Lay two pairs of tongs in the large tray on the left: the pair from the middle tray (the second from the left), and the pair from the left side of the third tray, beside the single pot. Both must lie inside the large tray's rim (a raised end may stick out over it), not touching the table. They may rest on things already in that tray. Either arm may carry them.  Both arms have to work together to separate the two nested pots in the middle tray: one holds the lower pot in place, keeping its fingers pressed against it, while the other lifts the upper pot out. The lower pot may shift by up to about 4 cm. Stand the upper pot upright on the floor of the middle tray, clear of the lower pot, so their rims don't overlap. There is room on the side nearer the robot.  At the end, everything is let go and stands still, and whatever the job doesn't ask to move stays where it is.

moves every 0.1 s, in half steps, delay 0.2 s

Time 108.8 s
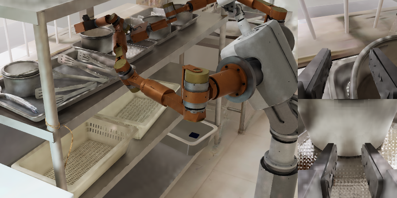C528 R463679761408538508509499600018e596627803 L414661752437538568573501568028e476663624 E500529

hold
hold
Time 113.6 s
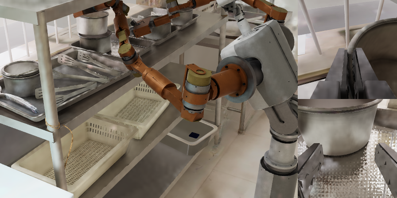C528 R468672769408537512513500599040e604624807 L414642752437538567573501568002e480648628 E500529

R544476593502516503500 L513500499
R531484568501514502500 L521500499
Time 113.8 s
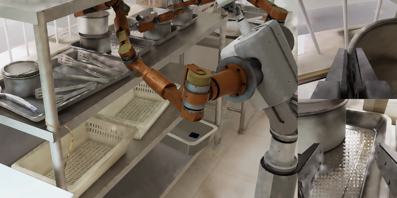C528 R475669781408535519520499598040e612623810 L414642752437538568574501568002e480649628 E500529

R522488550501514502500 L527502497
R517490541501516502500 L553502494e483514487
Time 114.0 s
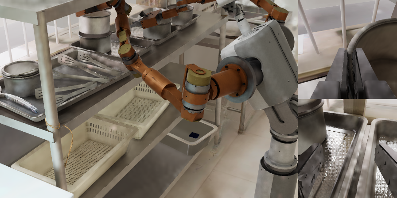C528 R479667790409535524525499597040e618623812 L417641753437538568574501568002e480649628 E500529

R513492539501516502500 L578502493e482518487
R513490546503520501500 L605504490
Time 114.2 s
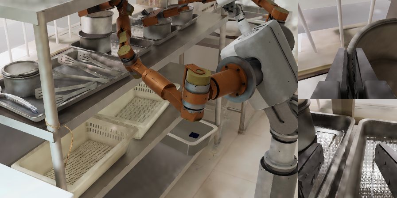C528 R482666795411534529531498595040e620623813 L421641753437538568574501568002e479650627 E500529

R516490554503526501500 L625504487
R515490552501526502500 L625504487
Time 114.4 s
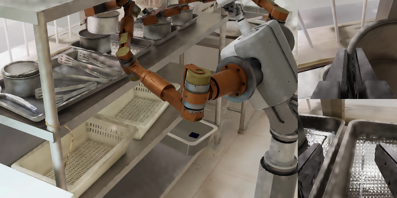C528 R483665799413534535537498593040e620623813 L430641752437538568574501568002e478652626 E500529

R513490546501524502500 L617504489
R510494534503518501500 L590510492
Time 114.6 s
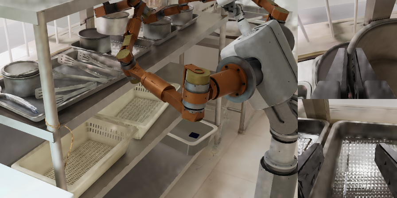C528 R485664806417533544546497589040e620622812 L443642750437538568573501568002e479654627 E500529

R505496523503512501500 L567518493
R502498515501508502500 L538544497
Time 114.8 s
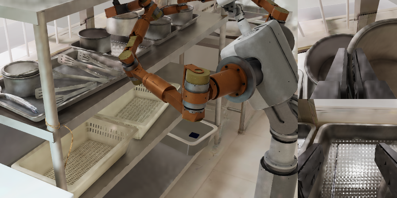C528 R486663810420532551553497585040e618622812 L454642749437538568574501568002e481656628 E500529

R502498511500506500500 L513568499
R500500504 L502578499
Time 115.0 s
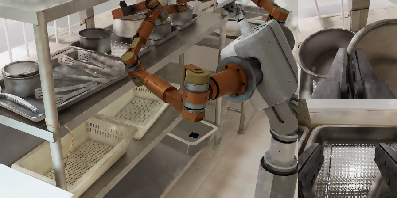C528 R487662812422531554556496583040e617622812 L461644749437538568574501567002e482659629 E500529

L499578498
L499558498
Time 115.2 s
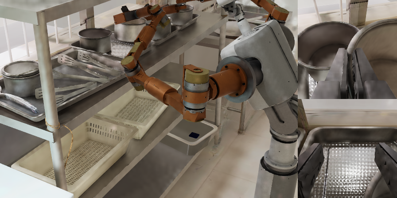C528 R487662813423531556558496582040e617622811 L462652749437538568574502567002e482663628 E500529

L499538498
L499516498e491502494
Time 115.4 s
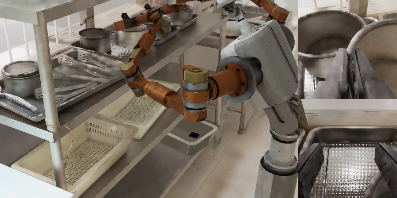C528 R487662813423531556558496581040e617622811 L462659749437538568574502567002e482668627 E500529

L500506500e492494495
hold
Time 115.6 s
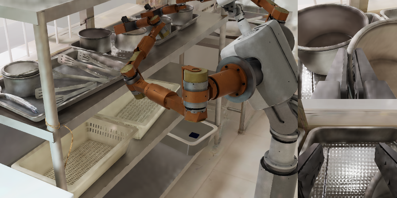C528 R487662813423531556558496581040e617622811 L462663749437538568574502567002e481670626 E500529

hold
hold
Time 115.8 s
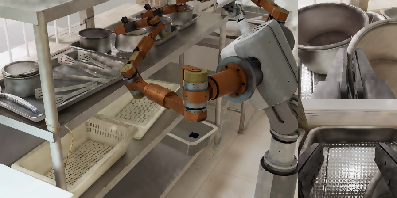C528 R487662813423531556558496581040e617622811 L462663749437538568574502567002e481669626 E500529

hold
L500508493
L500514488
L499522491
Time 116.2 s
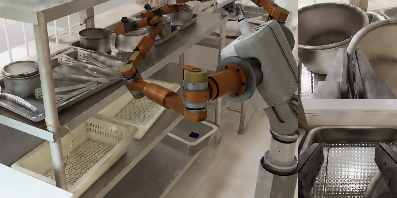C528 R487662813423531556558496581040e617622811 L462663749437538568574502567002e481670626 E500529

L500528496
L501528497
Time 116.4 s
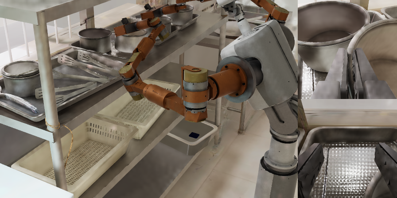C528 R487662813423531556558496581040e617622811 L462665748437538568574502567002e480671625 E500529

L501524497
L499514498
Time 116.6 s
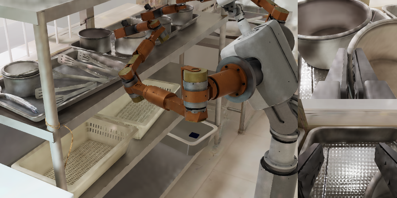C528 R487662813423531556558496581040e617622811 L462666747437537568573500568002e480673624 E500529

L500506500
hold
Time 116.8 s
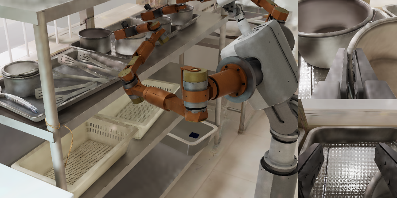C528 R487662813423531556558496581040e617622811 L462668747437537568573500568002e480674624 E500529

Le493494497
L500502500498502501523
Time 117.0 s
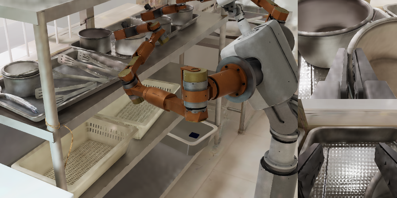C528 R487662813423531556558496581040e617622811 L462668747437537568573500568002e479674624 E500529

L500502500498502501523
L500500500500500500510e506508501
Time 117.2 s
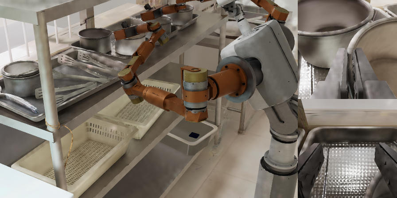C528 R487662813423531556558496581040e617622811 L461668747437537568573500568008e479673624 E500529

Le503506501
hold
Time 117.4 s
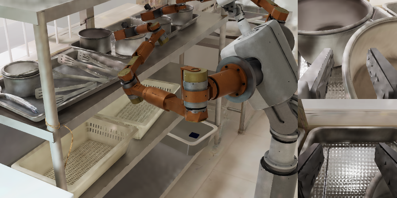C528 R487662813423531556558496581040e617622811 L461668747437537568574501567025e479673624 E500529

hold
L500492500
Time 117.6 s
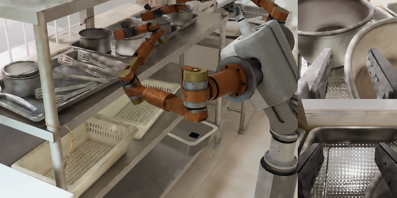C528 R487662813423531556558496581040e617622811 L461669747437537568574501567025e479674624 E500529

L500482500
L501464497
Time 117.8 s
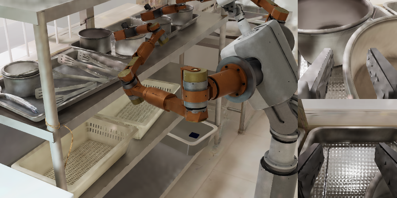C528 R487662813423531556558496581040e617622811 L461669747437537568574501567025e479674624 E500529

L500450493
L502456473
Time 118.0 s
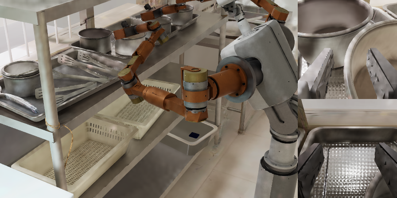C528 R487662813423531556558496581040e617622811 L461666747437537568574501567025e479672624 E500529

L503466453
L502474430
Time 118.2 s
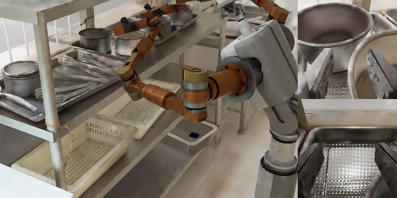C528 R487662813423531556558496581040e617622811 L462661745437537568574501567025e478670624 E500529

L502474413
L501480421
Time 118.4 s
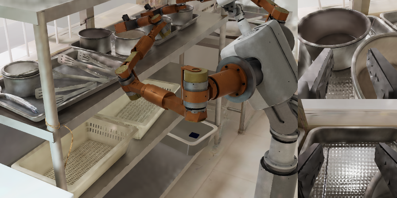C528 R487662813423531556558496581040e617622811 L463657740437537569574501567025e475670622 E500529

L500482433
L500488455
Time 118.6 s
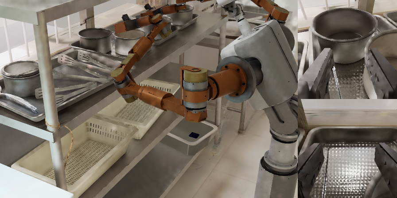C528 R487662813423531556558496581040e617622811 L464654731437537569574501567025e472671619 E500529

L499492472
L499496487
